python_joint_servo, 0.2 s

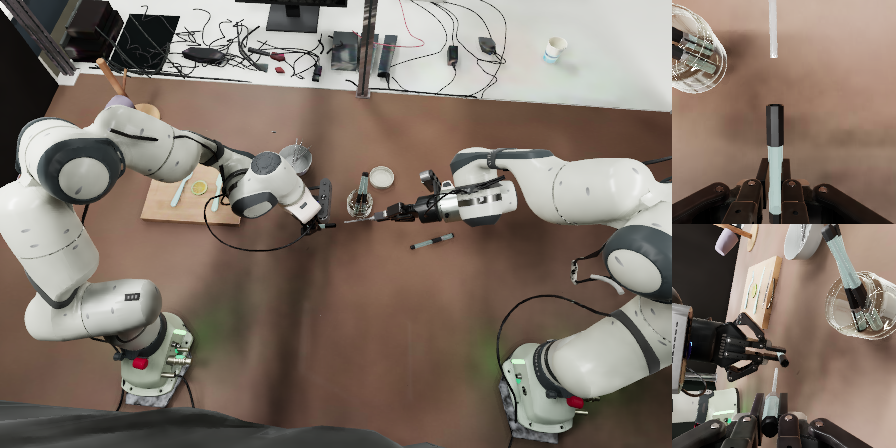R joints 26 11 12 -139 107 133 -72, 360 -70 167, -2 89 -45, 23 -43 -87, 14. L joints 13 27 -54 -139 31 165 25, 357 114 78, 2 -32 -95, -100 -2 -1, 12. Camera -146 23 1168, 43 3 -90, 8 -100 1
right.servo_j([0.453, 0.188, 0.201, -2.433, 1.872, 2.316, -1.265])
right.gripper.move(0.014)
left.servo_j([0.219, 0.471, -0.938, -2.422, 0.541, 2.888, 0.435])
left.gripper.move(0.012)

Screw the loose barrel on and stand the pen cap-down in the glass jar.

right.gripper.move(0.000)
left.servo_j([0.300, 0.537, -1.007, -2.436, 0.528, 2.988, 0.491])
left.gripper.move(0.000)
